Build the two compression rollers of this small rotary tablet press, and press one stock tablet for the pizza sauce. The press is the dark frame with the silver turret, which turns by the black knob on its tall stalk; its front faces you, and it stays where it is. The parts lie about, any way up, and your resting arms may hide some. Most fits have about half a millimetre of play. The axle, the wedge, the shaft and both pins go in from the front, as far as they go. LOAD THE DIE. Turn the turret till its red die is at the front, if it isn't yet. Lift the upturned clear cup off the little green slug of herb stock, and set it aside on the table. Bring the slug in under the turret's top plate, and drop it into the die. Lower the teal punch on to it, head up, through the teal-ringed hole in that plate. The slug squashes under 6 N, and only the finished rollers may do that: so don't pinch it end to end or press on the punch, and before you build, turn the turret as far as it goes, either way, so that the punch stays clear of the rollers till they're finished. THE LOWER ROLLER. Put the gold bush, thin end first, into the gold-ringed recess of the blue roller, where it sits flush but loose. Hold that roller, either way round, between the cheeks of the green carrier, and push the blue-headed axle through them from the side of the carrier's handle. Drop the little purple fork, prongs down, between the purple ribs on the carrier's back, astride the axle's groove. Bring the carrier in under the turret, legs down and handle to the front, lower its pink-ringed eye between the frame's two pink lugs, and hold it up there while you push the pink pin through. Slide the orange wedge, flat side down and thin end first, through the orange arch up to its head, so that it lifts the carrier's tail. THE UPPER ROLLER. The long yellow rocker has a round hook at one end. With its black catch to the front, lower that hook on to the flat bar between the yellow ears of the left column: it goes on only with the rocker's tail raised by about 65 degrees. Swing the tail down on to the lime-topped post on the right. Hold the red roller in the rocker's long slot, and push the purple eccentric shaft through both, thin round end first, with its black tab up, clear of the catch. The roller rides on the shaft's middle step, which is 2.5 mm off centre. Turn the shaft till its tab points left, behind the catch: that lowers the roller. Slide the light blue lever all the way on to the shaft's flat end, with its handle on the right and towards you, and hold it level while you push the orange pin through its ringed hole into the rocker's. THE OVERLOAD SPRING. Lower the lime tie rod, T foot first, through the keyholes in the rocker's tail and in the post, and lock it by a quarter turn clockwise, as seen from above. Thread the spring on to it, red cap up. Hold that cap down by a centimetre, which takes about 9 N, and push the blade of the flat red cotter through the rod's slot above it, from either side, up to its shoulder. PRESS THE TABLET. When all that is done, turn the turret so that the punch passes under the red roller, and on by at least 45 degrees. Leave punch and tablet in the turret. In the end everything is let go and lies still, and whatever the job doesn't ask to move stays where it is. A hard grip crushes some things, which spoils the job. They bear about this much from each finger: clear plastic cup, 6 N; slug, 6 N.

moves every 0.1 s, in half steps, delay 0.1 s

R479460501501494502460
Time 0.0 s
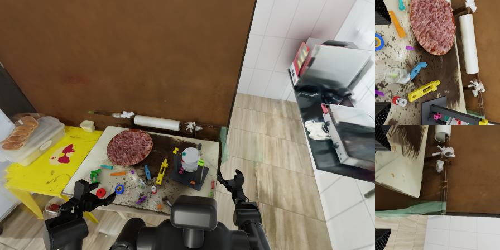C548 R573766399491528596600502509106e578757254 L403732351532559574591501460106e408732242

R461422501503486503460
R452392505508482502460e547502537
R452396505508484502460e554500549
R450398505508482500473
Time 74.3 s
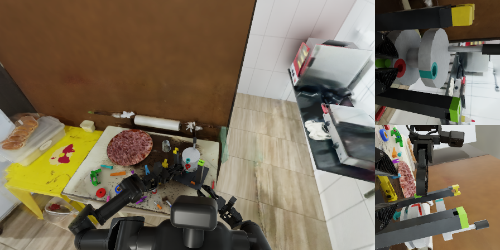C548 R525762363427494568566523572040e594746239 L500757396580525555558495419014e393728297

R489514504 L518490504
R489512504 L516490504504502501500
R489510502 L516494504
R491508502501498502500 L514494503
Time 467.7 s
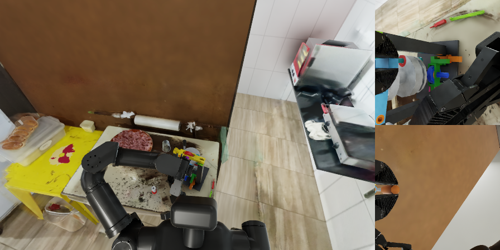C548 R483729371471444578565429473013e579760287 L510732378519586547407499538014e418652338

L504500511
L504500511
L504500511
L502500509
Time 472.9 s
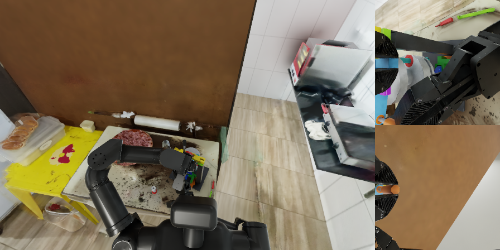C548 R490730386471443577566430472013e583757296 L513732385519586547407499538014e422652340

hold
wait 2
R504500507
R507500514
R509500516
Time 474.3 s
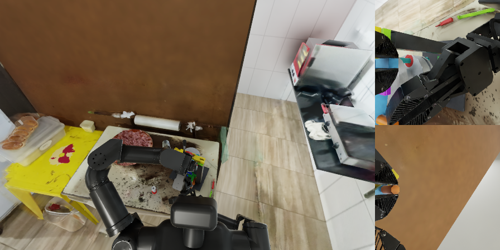C548 R492730391470442576566430472013e584755299 L513732385518586547408499538014e422652340

R505502505
R503502505
R503500505
R503500505
R503502505
R503502505
R503500505
R503500505
R503500505
R503502505
R503502505 L501500504
R503500505 L501500506
R503500505 L501500506
R503502505 L501498506
R503502505 L501498506500498500514
R503502505 L501500506500498500512
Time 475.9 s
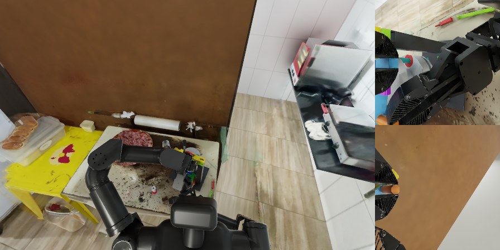C548 R492730391470442576566430473013e584755299 L513732385518587547408499538015e422652340

R503500505 L501500504502498499510
R503500505
R503502505
R503502505
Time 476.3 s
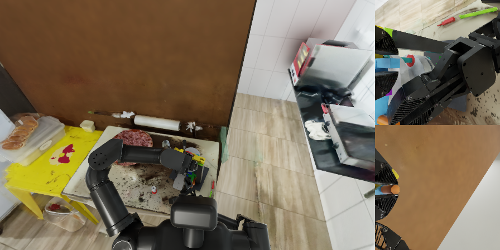C548 R492730391470442576566430473013e584755299 L513732385518586548407499537025e422652340

R503500505
R503500505 L497488493
R503502505 L494478488
R503502505 L496472489
R503502505 L497472487
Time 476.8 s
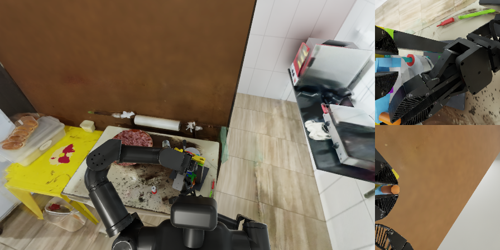C548 R492730391470442576566430473013e584755299 L512729384518586547407499537025e421651339

R503502505 L497472485
R503500505 L497470487
R503500505 L497470487
R503502505 L496474489
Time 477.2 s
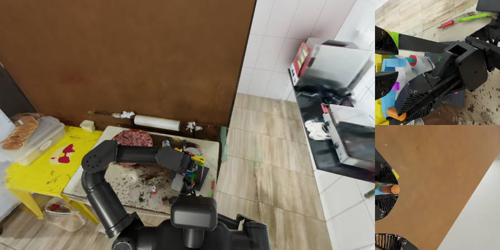C548 R492730391470442576566430473013e584755300 L512724381518586547407499537025e419649337

R501502502e506496510 L497484493
Re506496510 L500494498
R501500502500500498514
R501500502500500498512
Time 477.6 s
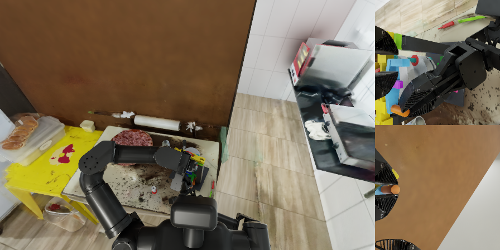C548 R492730391471442576566430472014e585755301 L511722380518586547407499537025e418648336

R502500500500500500510
R495498495
R497498495
R497500495
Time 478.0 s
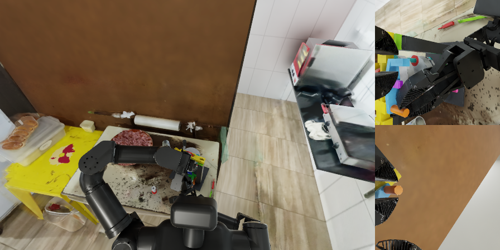C548 R493730392471442576565430472024e585755301 L511722380518586547407499537025e418648336

R497500497
R501506488
R505514481
R508520475
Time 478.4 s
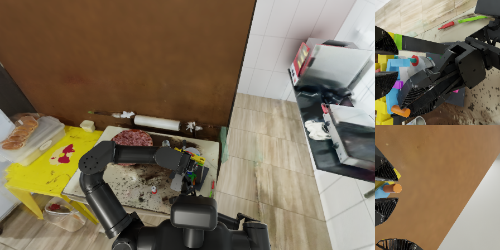C548 R493731390471442576566430472024e585755300 L511722380518586547407499537025e418648336

R508520475
R507516479
R509514479497498495540
R511514478496498493540
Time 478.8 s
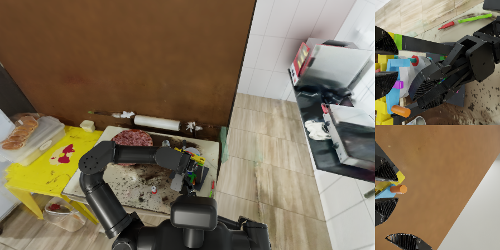C548 R494734386470443576566430473029e588755297 L511722380518586548407499537025e418648336

R514516476496498491531
R512518476496496493512
R514518476496496493500
R514516476496496491500
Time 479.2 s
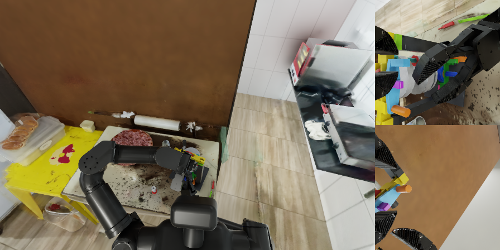C548 R497737382466447577562425476063e593754294 L511722380518586548407499537025e418648336

R510510484497498493500
R510510484496498491500
R513512480493496488500
R518514477491494486500
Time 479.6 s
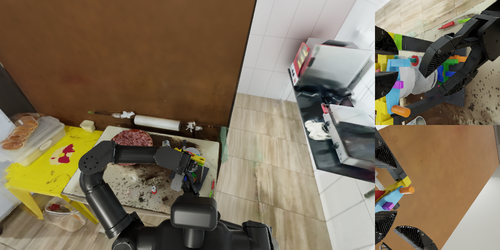C548 R499739378461451578558421480063e599752292 L511722380518586548407499537025e418648336

R518512477491494486500
R515510481494496488500
R515510481494496488500
R517514479493494486500
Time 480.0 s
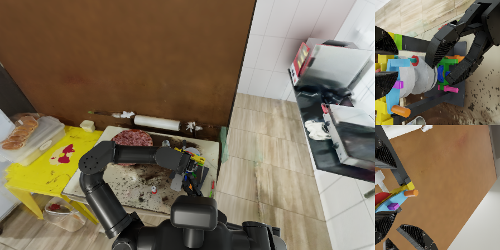C548 R502742375454460579551415486063e607748290 L511722380518586548407499537025e418648336

R519514478491494486500
R518512477491494486500
R512508482494496488500
R514510483495496487500
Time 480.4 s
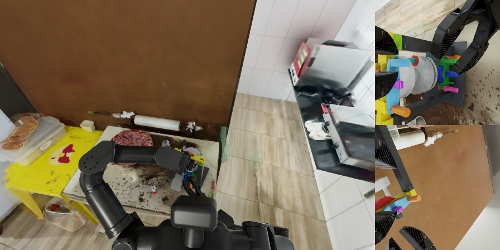C548 R505744371447469579543410493063e615743287 L511722380518586548407499537025e418648336

R517514481491494484500
R519514480490494483500
R519512482491494484500
R519514482491494484500
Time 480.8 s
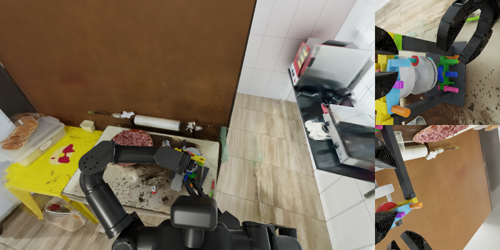C548 R508747367441480578532405501063e622737286 L511722380518586548407499537025e418648336

R519514482490494481500
R519514482490492481500
R515508489493494486500
R514512491491494484500
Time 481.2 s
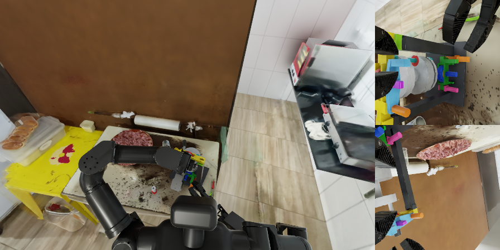C548 R512751364436494576520402509063e628729285 L511722380518586548407499537025e418648336

R517516488490492481500
R522514487488492479500
R519516488489492477500
R519514490489492477500
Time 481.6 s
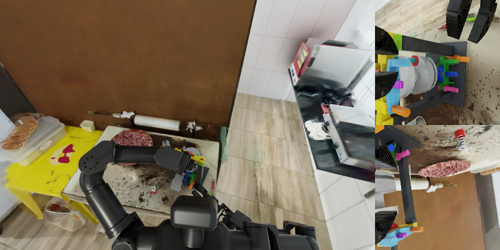C548 R515755361432510573505402518063e633721284 L511722380518586548407499537025e418648336

R518512492490492479500
R518512494488492479500
R519516496487490476500
R517510498492492480500
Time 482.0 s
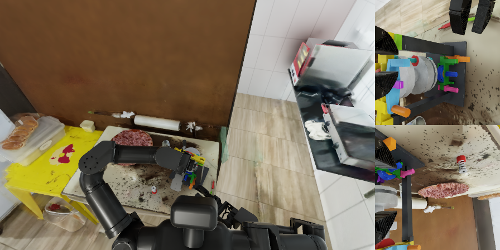C548 R519759359431528566488405528063e637713284 L511722380518586548407499537025e418648336

R518510500492492480500
R517516498487490476500
R516510504490492479500
R514508503492492480500
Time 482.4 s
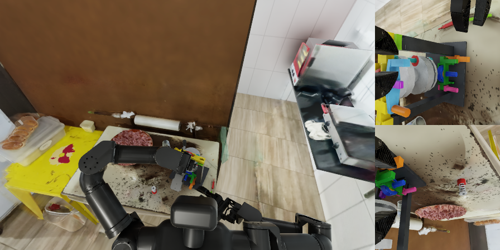C548 R523763358433545559471411535063e639707285 L511722380518586548407499537025e418648336

R516516500487490475500
R514510503492492482500
R515506507494492482500
R520520503487492475500
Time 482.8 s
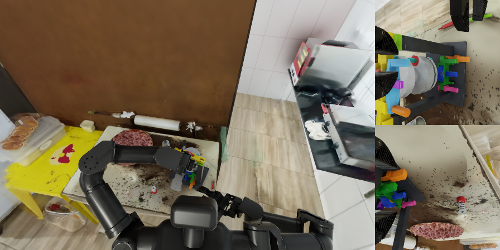C548 R525767357437559550456419539063e639705287 L511722380518586548407499537025e418648336

R515510507492494480500
R511508507492492482500
R516518502487490476500
R511510507492492482500e490522518
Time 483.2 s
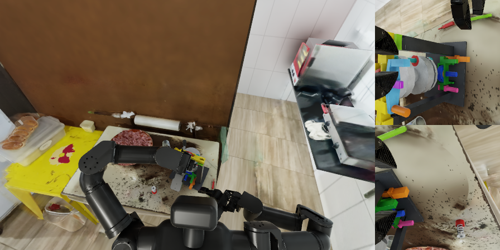C548 R529771356446574540441432543063e638706290 L511722380518586548407499537025e418648336

R511510507492492482500e487526520
R516518502487492476500
R511512505490494481500
R509510506492492482500
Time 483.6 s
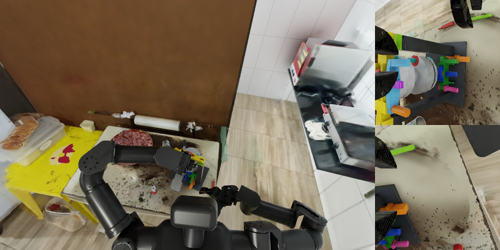C548 R533775356456584531428446545063e635711295 L511722380518586548407499537025e418648336

R514516503488490479500
R511512505490492481500
R511512505492494482500
R510514502490492483500
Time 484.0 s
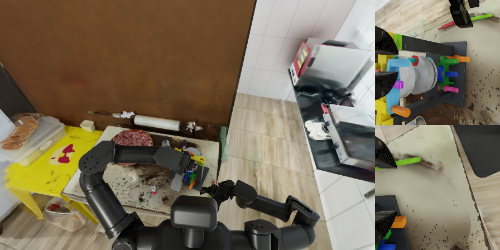C548 R536778357467592522419461544063e632714301 L511722380518586548407499537025e418648336

R508514502491492484500
R509510504493496486500
R506510499493496488500
R508510502493494488500
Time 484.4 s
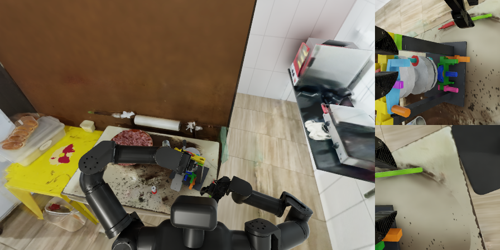C548 R538781356477596514414473543063e628717307 L511722380518586548407499537025e418648336

R506508501494494488500
R506508501496496489500
R504508499496496491500
R504506501496496493500
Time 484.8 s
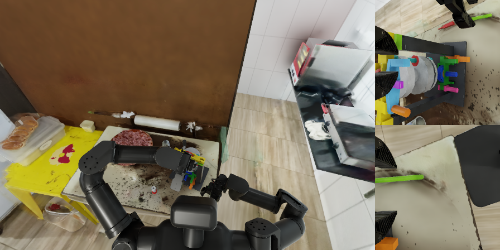C548 R539782356485598509410482541063e626718311 L511722380518586548407499537025e418648336

R504504501496498493500
R504504501497498493500
R502506500497498495500
R504506501497498495500
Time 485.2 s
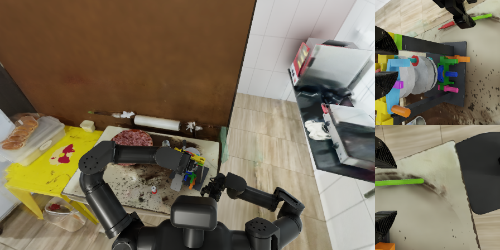C548 R540783356489599506409488540063e624719313 L511722380518586548407499537025e418648336

R504504499497498495500
R504504499497498495500
R502506500497496493500e494488519
R502506500496496493500e493484521
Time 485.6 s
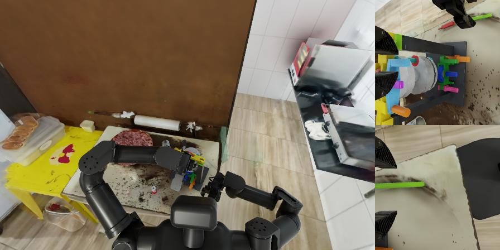C548 R541784356493600504408492539063e623719315 L511722380518586548407499537025e418648336

R504504501497498495500
R506504501497498495500
R504504499497498493500
R502504500497498493500
